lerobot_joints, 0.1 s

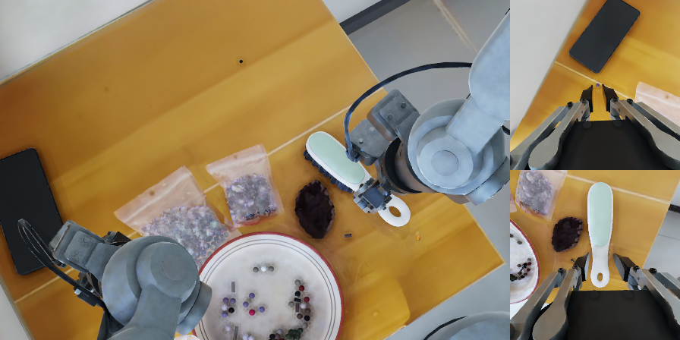R joints 36 49 -117 121 148 11 44, 319 -186 38, 15 -2 -99, -9 -100 0, 47. L joints 2 -57 63 -89 -121 8 -63, 548 133 25, 41 8 -91, 18 -98 0, 16. Camera 256 143 1139, 18 -22 -96, -77 -63 0
{"right_j1.pos": 35.9, "right_j2.pos": 48.8, "right_j3.pos": -117.0, "right_j4.pos": 121.0, "right_j5.pos": 148.2, "right_j6.pos": 11.2, "right_j7.pos": 44.0, "right_grip.pos": 46, "left_j1.pos": 1.8, "left_j2.pos": -56.7, "left_j3.pos": 62.7, "left_j4.pos": -88.8, "left_j5.pos": -121.4, "left_j6.pos": 7.8, "left_j7.pos": -63.2, "left_grip.pos": 16}

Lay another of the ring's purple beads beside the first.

{"right_j1.pos": 40.0, "right_j2.pos": 45.4, "right_j3.pos": -115.3, "right_j4.pos": 124.8, "right_j5.pos": 148.8, "right_j6.pos": 8.7, "right_j7.pos": 47.4, "right_grip.pos": 54, "left_j1.pos": -1.4, "left_j2.pos": -55.6, "left_j3.pos": 59.0, "left_j4.pos": -94.1, "left_j5.pos": -130.1, "left_j6.pos": 8.7, "left_j7.pos": -71.3, "left_grip.pos": 16}
